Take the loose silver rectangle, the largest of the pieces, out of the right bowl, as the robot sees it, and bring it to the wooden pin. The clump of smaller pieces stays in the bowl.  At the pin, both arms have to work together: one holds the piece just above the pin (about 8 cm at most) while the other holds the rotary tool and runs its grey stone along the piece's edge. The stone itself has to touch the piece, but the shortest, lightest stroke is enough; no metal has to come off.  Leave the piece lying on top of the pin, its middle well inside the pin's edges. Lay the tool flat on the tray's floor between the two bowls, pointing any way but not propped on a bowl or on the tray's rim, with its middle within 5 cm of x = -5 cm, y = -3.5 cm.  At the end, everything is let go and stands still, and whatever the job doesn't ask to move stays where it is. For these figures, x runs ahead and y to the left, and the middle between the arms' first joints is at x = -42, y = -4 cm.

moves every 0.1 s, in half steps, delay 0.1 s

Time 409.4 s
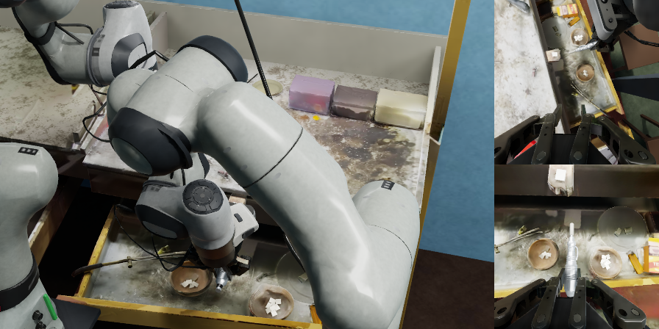C539 R489786507508593535597500477025e480632443 L451735547512599493451500413041e406591470

R518596548500514500490 L504504502
R518588548500508498490 L504504502
R519564542 L504504502
R521554538e490558519 L504504502
R519546532e491548511 L504504502
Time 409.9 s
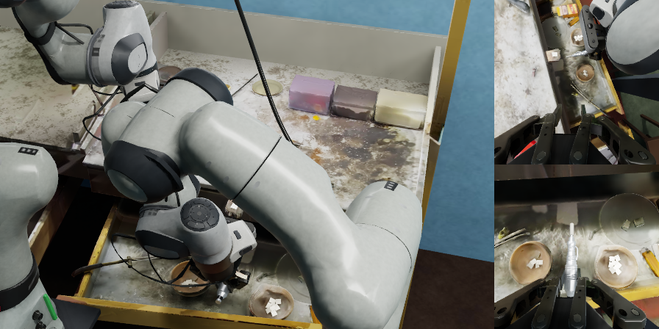C539 R489800512511593534595500470025e476647447 L451735547512599493451500413041e406591470

R514542523 L504502502
R511542515 L504502502
R513534513 L504500504
R515530515 L504500504
R515528513 L502500504
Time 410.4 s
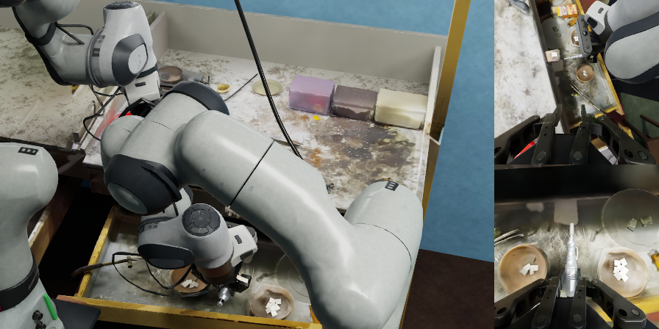C539 R490806515511593534595500469025e474653448 L452736547512599493451500413041e406592470

R515528513
R515530511
R517530511e492530497
R517524511e494524498
R517520507
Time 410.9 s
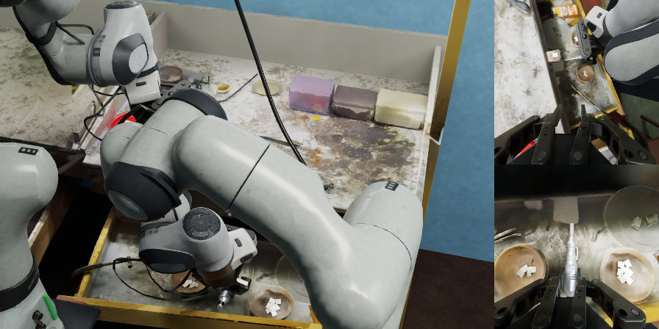C539 R490809516511593534595500469025e474656448 L452736547513599493451500413041e406592471

R514514505
R514510505
R513508507
R515508507
R516508505
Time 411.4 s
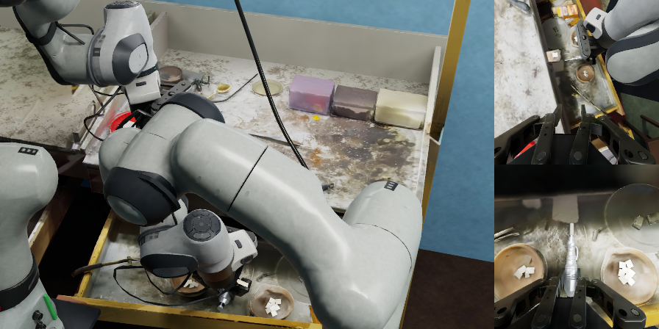C539 R490810516511593534595500469025e473658447 L452736547513599493451500413041e406592471

R514506503
R512504503
R506500502
R502496502
R500494500
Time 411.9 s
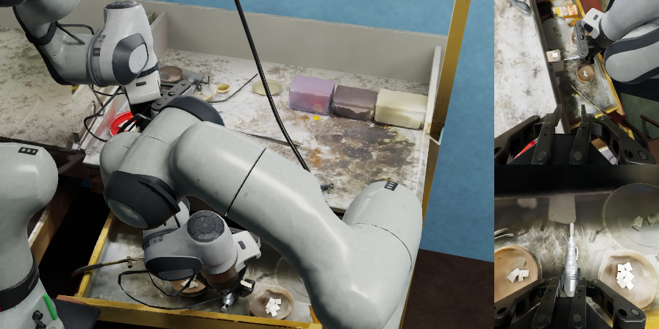C539 R492812516512593534595499469025e473659448 L452736547513599493451500413041e406592471

R498496500
R498496498
R498496498
R498496498
R498496498
R498496498
R498496498
R498496498
R498496498
R498496498
R498496498
R498498498
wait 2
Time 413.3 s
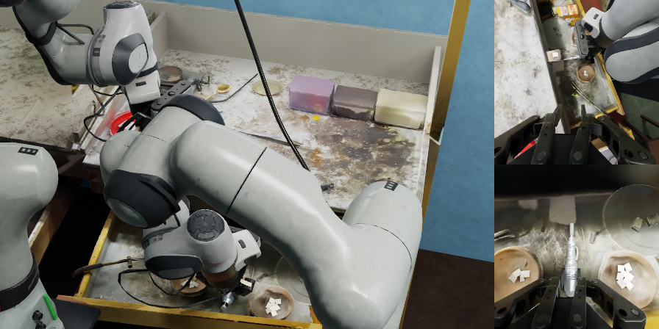C539 R492811517512593534595499469025e473659448 L452736548513599493451500413041e406592471

hold
hold
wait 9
R502500500500502500514
R502500500500502500505
R502500500500502500505
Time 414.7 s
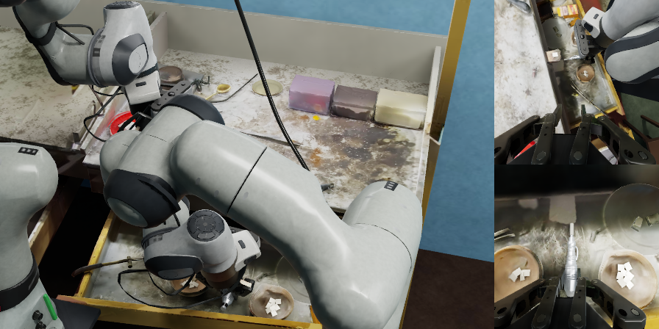C539 R491811516511593534595500469029e473658448 L452736548513599493451500413041e406592471

hold
hold
hold
hold
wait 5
R498496498500500500517
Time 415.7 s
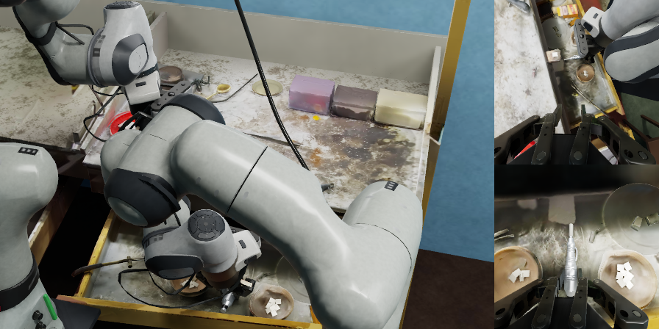C539 R492811516511593534595500469030e473658448 L452736548513599493451500413041e406592471

R498492498500500500517
R497468490500500500515
R495444482
R499408468
R499380458
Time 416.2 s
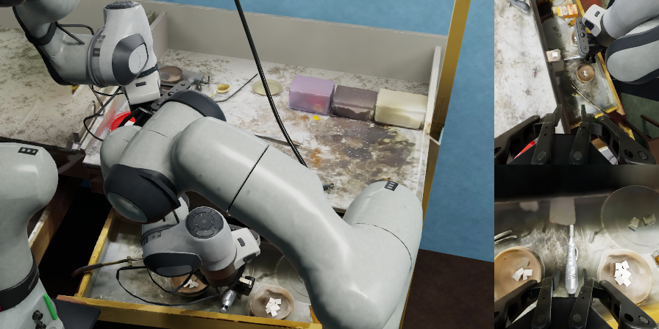C539 R491808516512593534595500468047e474654447 L452736548513599493451500413041e406592471

R500358450
R500346448
R501382460500494502500
R502426474500494502500e519426461
R505466488500494500500
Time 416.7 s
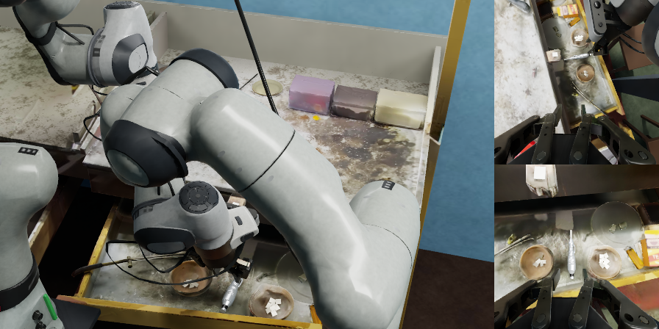C539 R491786509512593533594500466047e478635442 L452736548513599493451500413041e406592471

R508494497
R506508498
R502508500
R498508504
R500508506
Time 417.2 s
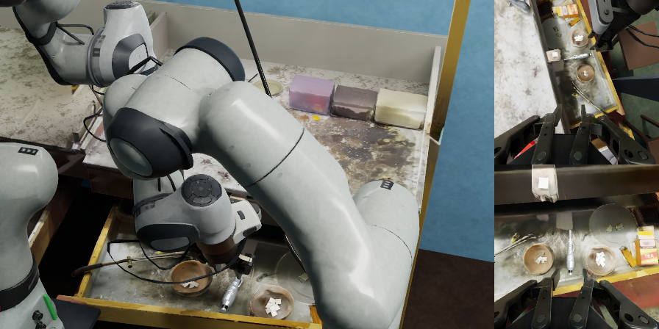C539 R492783507512594533595500468047e480630440 L452736548513599493451500413041e406592471

R501506508
R502506506
R502502506
R500500506
R498498506
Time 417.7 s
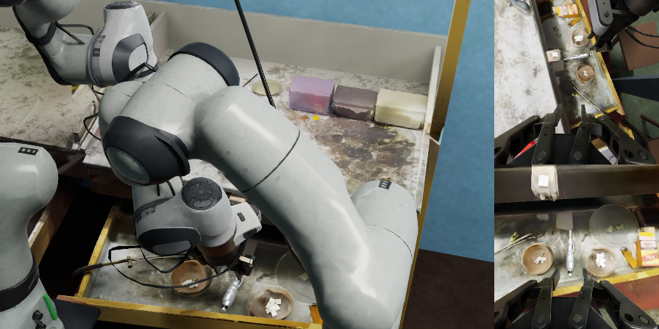C539 R492784507512593534595499469047e479631439 L452736548513599493451500413041e406592471

R496498504
R494498503
R496500502
R496500502
hold
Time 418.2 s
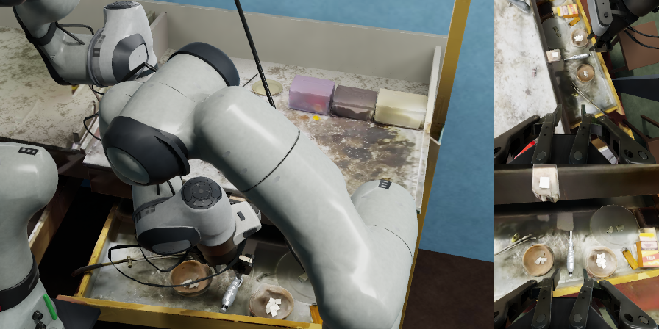C539 R492783508512593534595499469047e479632439 L452736548513599493451500413041e406592471

hold
hold
hold
hold
hold
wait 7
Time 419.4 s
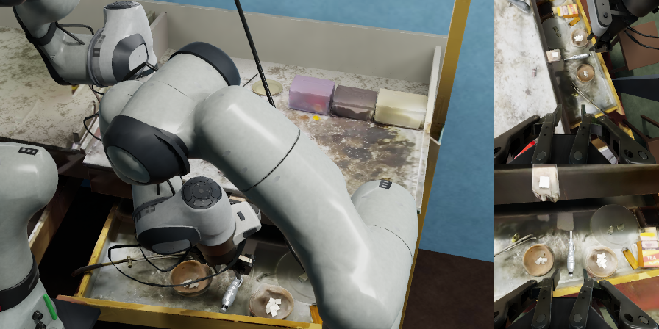C539 R491784508512593534595500468047e479632439 L452736548513599493451500413041e406592471

hold
hold
hold
hold
hold
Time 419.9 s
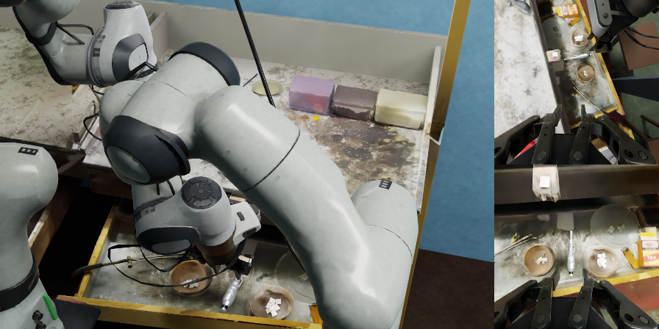C539 R491784508511593534595500468047e479632439 L452736548513599493451500413041e406592471

done
